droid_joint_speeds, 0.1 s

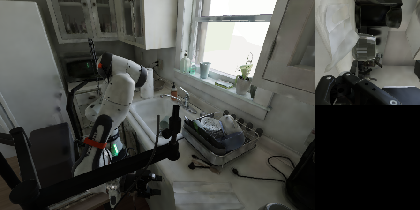R joints -48 31 -58 -147 118 73 -65, 95 -517 104, 83 -55 -2, 1 -1 100, 89. Camera -110 -852 699, 42 77 -48, 88 -48 0

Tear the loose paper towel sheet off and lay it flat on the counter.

[-0.01, 0.00, 0.01, 0.00, -0.01, 0.00, -0.01, 0.00]
